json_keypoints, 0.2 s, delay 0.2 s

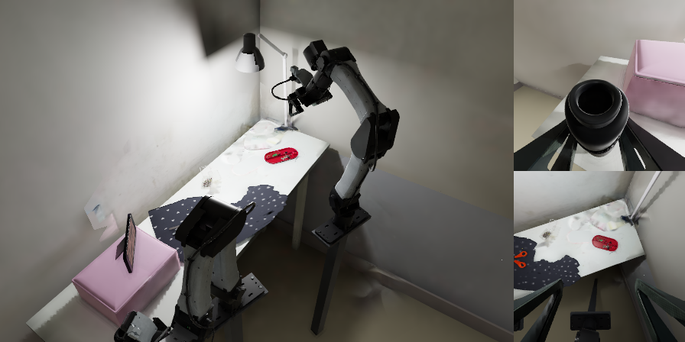R 278 -278 318, 47 -1 -88, -1 -100 0, 98. L 52 504 63, 72 59 -35, 63 -77 0, 49. Camera -451 491 982, 58 -46 -67, -62 -79 0
{"right": {"points": [221.1, -277.1, 424.1, 278.2, -218.7, 318.2, 277.1, -336.9, 318.4]}, "left": {"points": [-34.9, 433.1, 104.9, 74.1, 477.3, 62.7, 30.2, 531.1, 62.7]}}

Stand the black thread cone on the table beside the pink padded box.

{"right": {"points": [221.1, -277.1, 424.2, 278.1, -218.7, 318.2, 277.1, -336.9, 318.5]}, "left": {"points": [-31.6, 427.5, 102.4, 75.4, 473.5, 61.1, 38.7, 520.1, 60.6]}}
